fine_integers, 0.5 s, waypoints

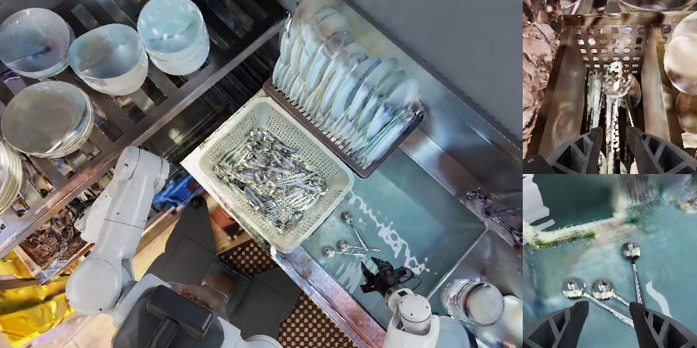R 353 -427 181, 38 45 -81, 77 -64 0, 36. L 100 548 101, 12 63 -77, 97 -23 -4, 20. Camera 233 -88 1367, 19 9 -98, 45 -89 0
35253,-42663,18114,-24986,-11686,-8127,3646,9998,54778,10090,-20432,-15910,-7068,2045

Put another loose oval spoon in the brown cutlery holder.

35260,-42642,18117,-24976,-11700,-8135,3728,10194,48348,17604,-17646,-14699,-8243,2700
